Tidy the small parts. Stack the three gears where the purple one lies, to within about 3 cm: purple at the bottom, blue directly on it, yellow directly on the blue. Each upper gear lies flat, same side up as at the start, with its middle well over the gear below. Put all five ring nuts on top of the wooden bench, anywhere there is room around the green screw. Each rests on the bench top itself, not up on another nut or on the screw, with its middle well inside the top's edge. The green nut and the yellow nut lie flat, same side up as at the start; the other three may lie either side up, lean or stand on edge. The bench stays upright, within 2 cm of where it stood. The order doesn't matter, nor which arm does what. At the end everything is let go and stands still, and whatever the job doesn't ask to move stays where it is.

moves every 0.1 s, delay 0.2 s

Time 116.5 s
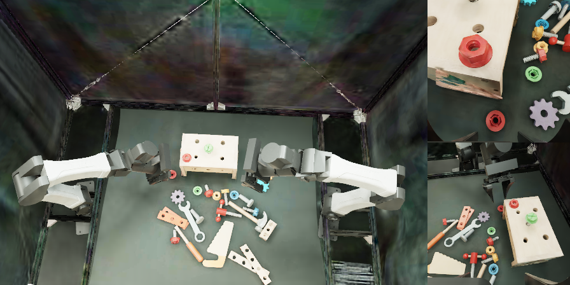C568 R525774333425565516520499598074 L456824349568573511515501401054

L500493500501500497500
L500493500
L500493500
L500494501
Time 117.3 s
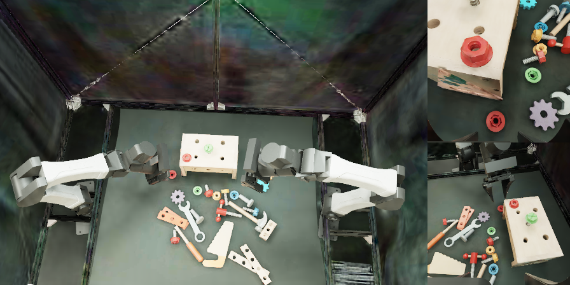C568 R525774333425565516521499598074 L456823349569571512515502401054

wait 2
L505505503
L511510505
L514518507
L513527506498499503500
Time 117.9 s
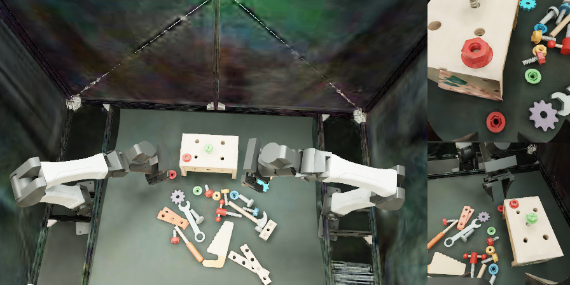C568 R525774333425565516521499598074 L458822350571569513515502401054

L508529504497499505500
L503530501496499507500
L499527499496499507500
L498523499497499507500
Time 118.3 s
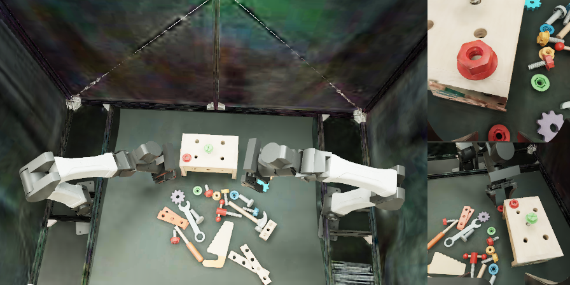C568 R525774333425565516521499598074 L461830351569571512515501401054

L499516499498499505500
L500512500498499503500
L500508500
L500507500
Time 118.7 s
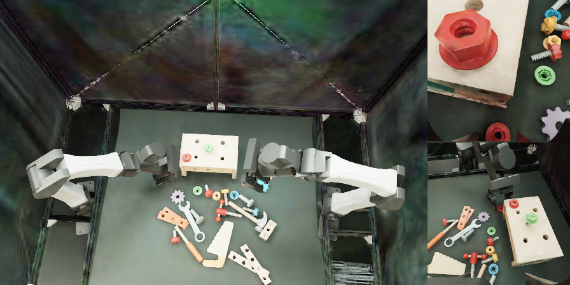C568 R525774333425565516521499598074 L461834351566574511515500401054

L500508500
L500507500
L500506500
L500502500
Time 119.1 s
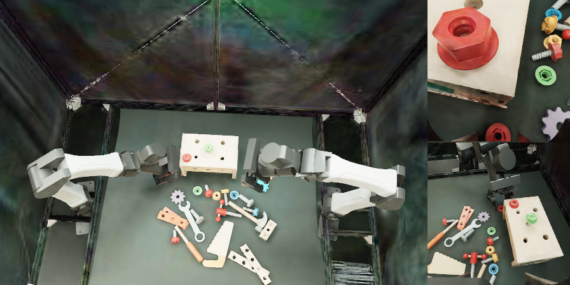C568 R525774333425565516521499598074 L461835351566575510515500401054

L501500500500500500460
L501500500500500500460
L501500501500500500461
L501500500500500500470
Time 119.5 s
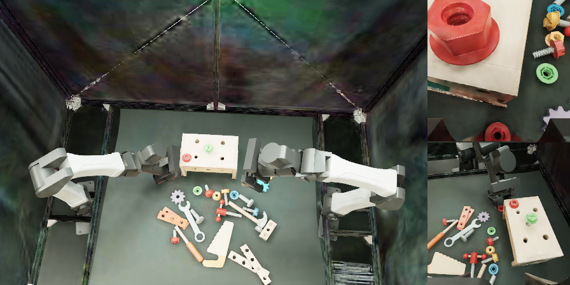C568 R525774333425565516521499598074 L461835351565575510516499401031

L501500500500500500470
L501500500500500500470
L503489502502500497490
L505479503503500494490
L508464504505500489490
L510449505507500485490
L508456504506500487490
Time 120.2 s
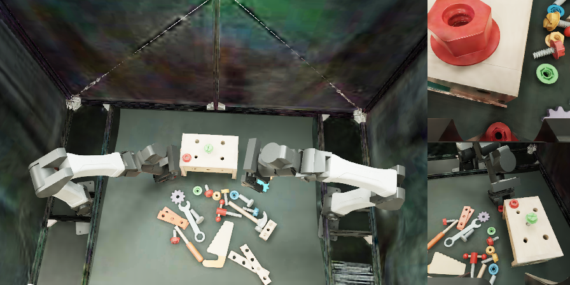C568 R525774333425565516521499598074 L461834351567574511516500401031

L505471502504500492490
L503485501502500496490
L502488501502500497490
L502488501502500497490
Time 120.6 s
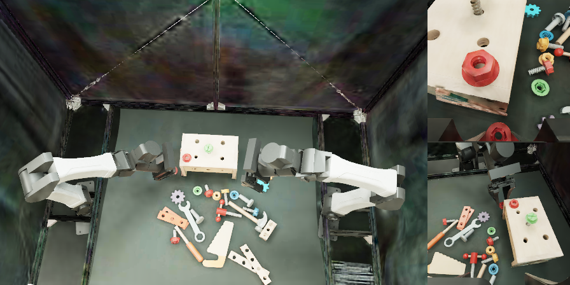C568 R525774333425565516521499598074 L463826352573567514516503401031

L502488501502500497490
L502489501502500497490
L502492501
L501495501
L501497501
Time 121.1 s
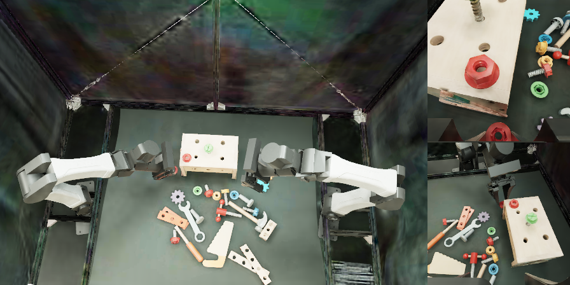C568 R525774333425565516521499598074 L463823352574565514516503401031

L501498500
L501498501
L501498501
L501498500
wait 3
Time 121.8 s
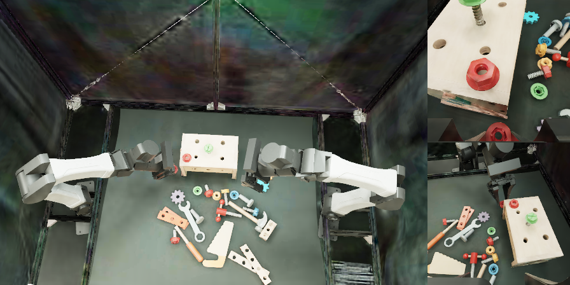C568 R525774333425565516521499598074 L463823352575565515516504401031

hold
L497491502
L494481504499500500490
L491468511499499500490
L490459519
L495456525499499500490
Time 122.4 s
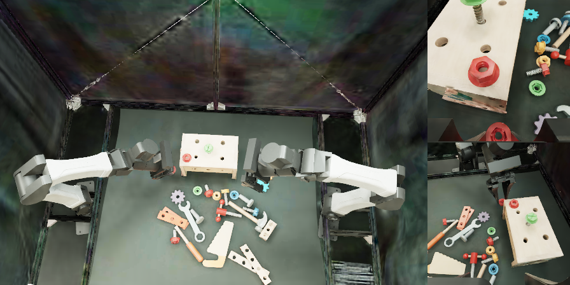C568 R525774333425565516521499598074 L460819353572568515518502402031

L500456527498499502490
L513462529498499503490
L524473529497498505490
L531490525495498507490
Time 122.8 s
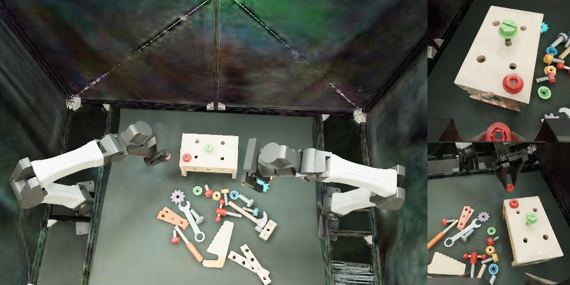C568 R525774333425565516521499598074 L459801362570569519523503403031

L534499523495498507490
L529504519496497505490
L526509515497497504490
L523512511497498504490
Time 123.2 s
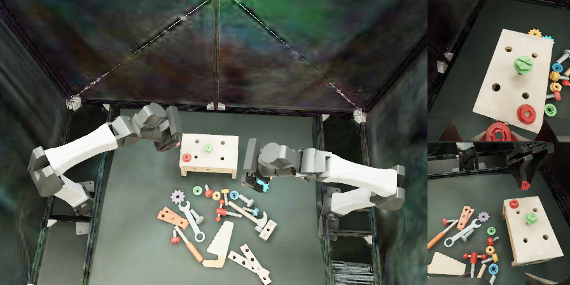C568 R525774333425565516521499598074 L470794370567572517524501403031

L521514509497498504490
L515516504497499504490
L512519501497499504490
L511520500498499503490
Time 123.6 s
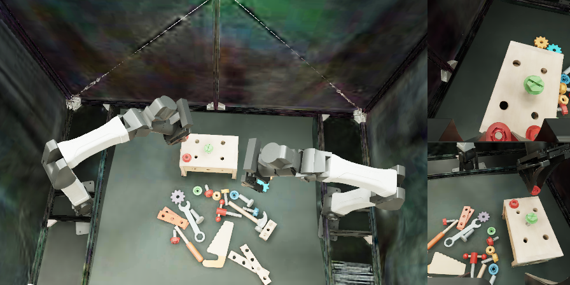C568 R525774333425565516521499598074 L476794374566573518526500403031

L511522501498500503490
L510521501498500503490
L507522500498500503490
L506523499498500503490
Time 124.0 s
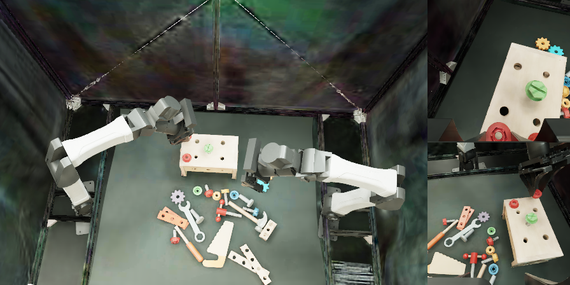C568 R525774333425565516521499598074 L477796374565574518526500404031

L505524498498500503490
L502528497497500504490
L501529496496500505490
L499530495496500506490
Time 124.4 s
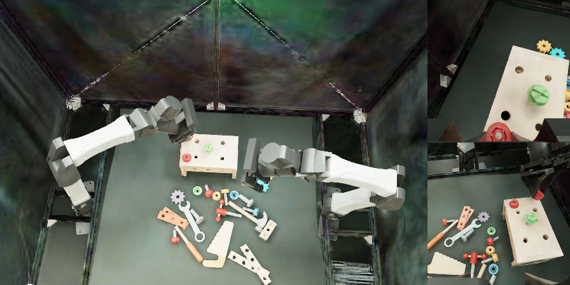C568 R525774333425565516521499598074 L479795375567571519526501404031

L499529495496500506490
L499529495496500506490
L499529495496500506490
L499529495496500506490
L498525495496500505519
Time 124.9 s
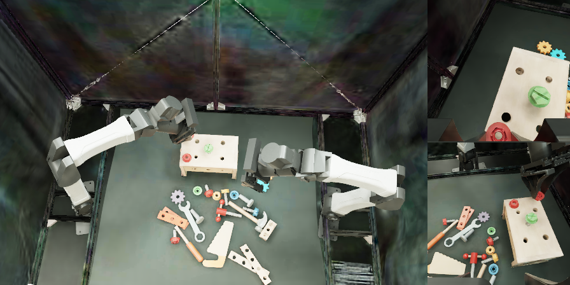C568 R525774333425565516521499598074 L479797375567572519526501404031

L499514498498500503519
L500503500499500500519
L501498500
L501498500
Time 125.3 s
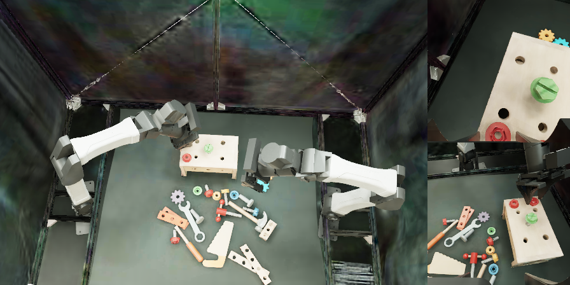C568 R525774333425565516521499598074 L479803374563576517526499404051

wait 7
L499491500502500498500
L498482499503500496500
L497472498504500494500
L495461497506500491500
L491459493505498492500
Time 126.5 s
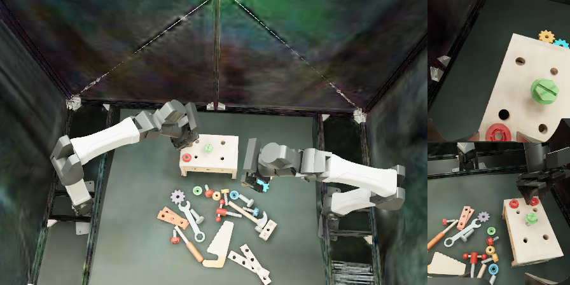C568 R525774333425565516521499598074 L479802374564575517527499404050

L488464490504497494500
L481480479502493497500
L475493470500490499500
L474503464500486499510
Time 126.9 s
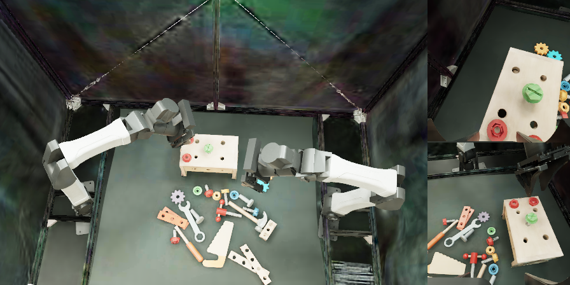C568 R525774333425565516521499598074 L477793372568570521529501404050

L477505466501483497510
L479506469502482496506
L482510471501480496500
L485513473502478496500
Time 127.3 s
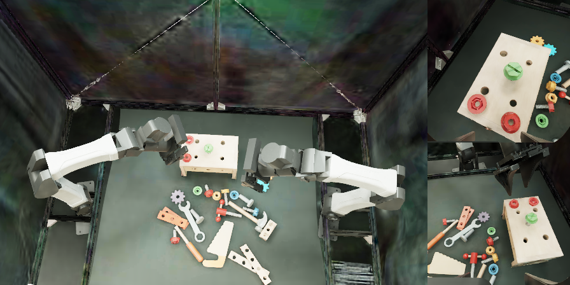C568 R525774333425565516521499598074 L470797358566570528538501408061

L487515474502478497500
L491518476502478497500
L496520479502478496500
L499521479502478495500
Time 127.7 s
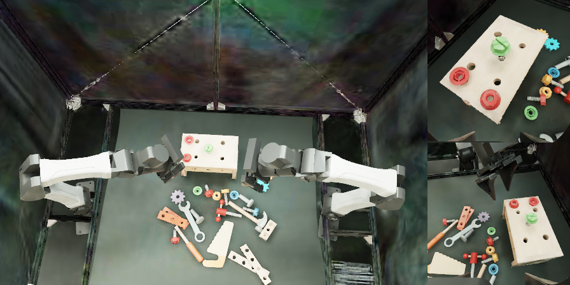C568 R525774333425565516521499598074 L467804346560570539552502415060

L499516488502482496500
L504521493502485498500
L508523496502488499500
L509525494502491500500
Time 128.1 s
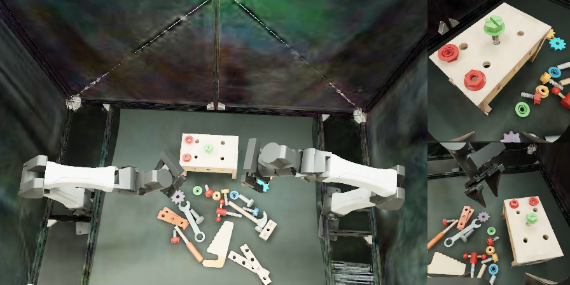C568 R525774333425565516521499598074 L468810339556567549565501424060

L506523494501493501500
L503515497501495500500
L504512499501497500500
L505511499
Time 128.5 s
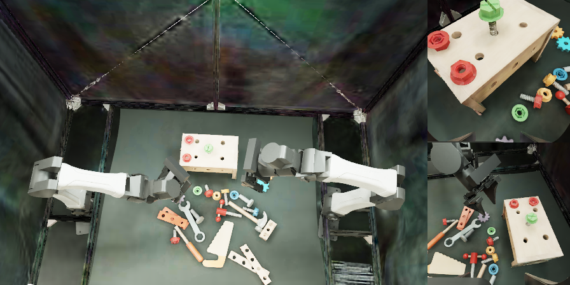C568 R525774333425565516521499598074 L471817336553566553570501428060

L504512499
L504512499
L504510499
L504510498
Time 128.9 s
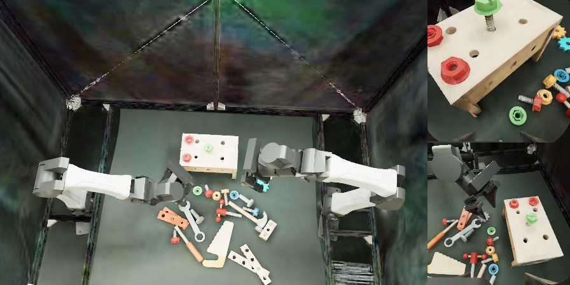C568 R525774333425565516521499598074 L474820336553566554571501429060

L503509498
L503507499
L501505499
L500503500
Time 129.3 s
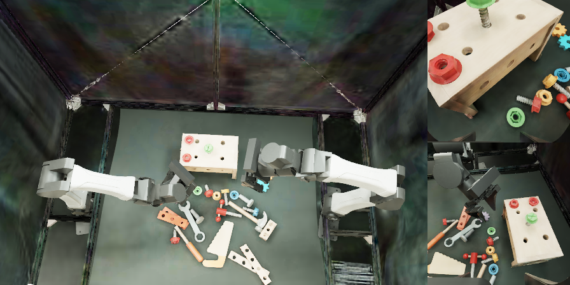C568 R525774333425565516521499598074 L475822336553566554571501429060

hold
hold
L500502500
L500502499
hold
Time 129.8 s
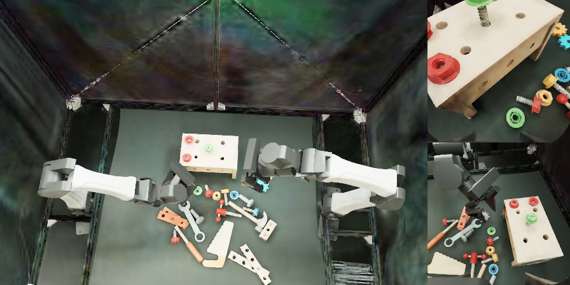C568 R525774333425565516521499598074 L475822336552566554571501429060

hold
hold
hold
L509503500500500497492
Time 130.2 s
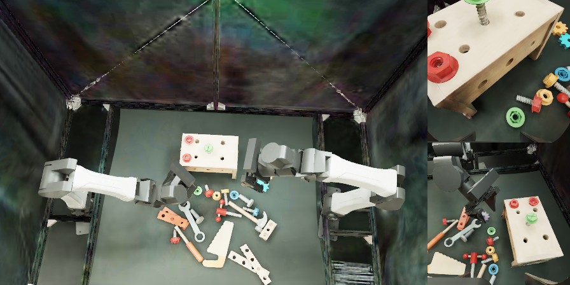C568 R525774333425565516521499598074 L475823336552566554571502429060

L518507500500500494492
L523511499500500494500
L521515499500500495500
L517515499500500497500
L513514499499500498500
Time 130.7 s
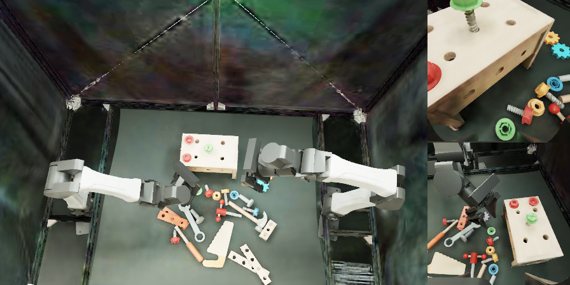C568 R525774333425565516521499598074 L483826336558561554571496430053

L505516500500500501500
L501517500500500503500
L498518500500500505500
L496518500500500505500
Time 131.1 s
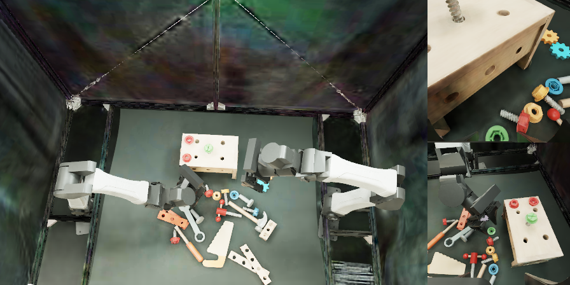C568 R525774333425565516521499598074 L486831335558561554571496430052

L498511500
L499504500
hold
hold
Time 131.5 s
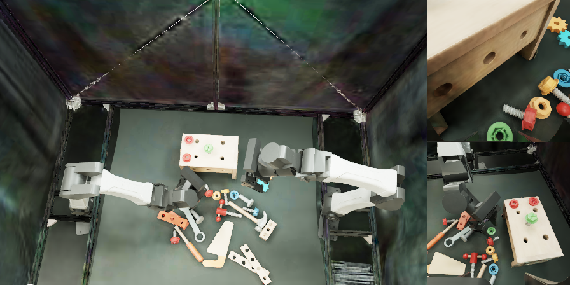C568 R525774333425565516521499598074 L485835335555563554571499430052

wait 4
L500500500500500500460
L500500500500500500460
L500500500500500500463
L500500500500500500470
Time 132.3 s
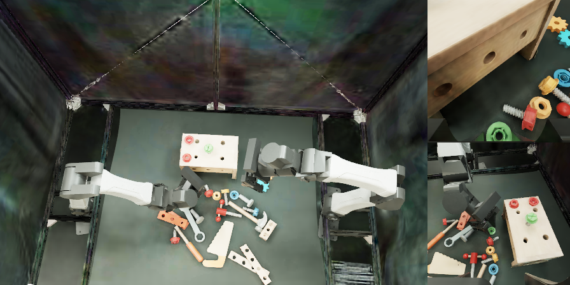C568 R525774333425565516521499598074 L485835335555563554571499430031

L500500500500500500470
L500500500500500500470
L502490500500500497490
L504480500499500494490
L506465500499500490490
L508450500499500486490
L508454500499500487490
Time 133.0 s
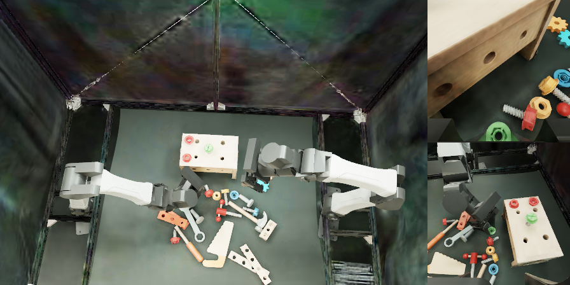C568 R525774333425565516521499598074 L485834335556563554571498430031

L505468500499500491490
L502483500500500495490
L502488500500500497490
L502488500500500497490
